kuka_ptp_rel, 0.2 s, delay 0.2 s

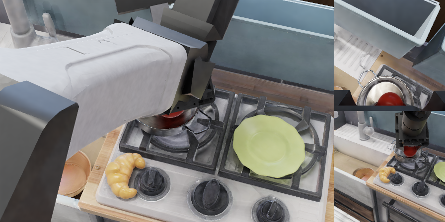R joints -11 94 56 -18 -23 -35, 374 -31 54, 59 28 -76, 49 -87 6, 41. Camera 5 -132 595, 54 15 -83, 28 -96 0

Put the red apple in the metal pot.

PTP_REL {A1 0.00, A2 -0.13, A3 -0.04, A4 -0.06, A5 0.01, A6 0.00}
GRIP(27.5)
